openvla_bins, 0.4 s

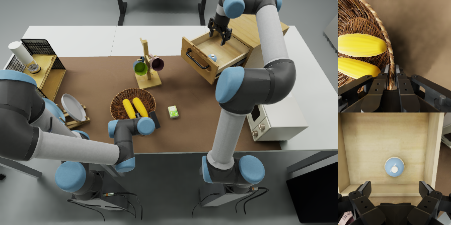R 262 -401 1016, -2 53 85, 59 69 -42, 83. L -167 64 1062, -25 2 97, 36 93 7, 9. Camera 1022, 1 -52 -85

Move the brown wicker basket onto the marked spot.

128 128 128 128 128 128 249 127 128 128 128 128 128 1
